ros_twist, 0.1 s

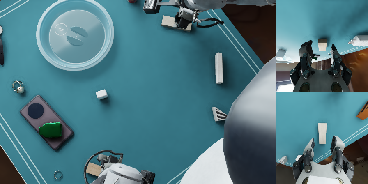R 434 -224 55, 16 14 -98, 67 -75 1, 56. L 200 218 26, 22 14 -97, -59 81 -2, 57. Camera 197 97 1015, 13 -10 -99, -59 -81 0

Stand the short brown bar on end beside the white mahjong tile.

right_twist: {linear: {x: 0.000, y: 0.000, z: 0.000}, angular: {x: 0.00, y: 0.00, z: 0.00}}
right_gripper: {position: 0.057}
left_twist: {linear: {x: 0.001, y: -0.005, z: -0.021}, angular: {x: 0.00, y: 0.00, z: 0.00}}
left_gripper: {position: 0.052}
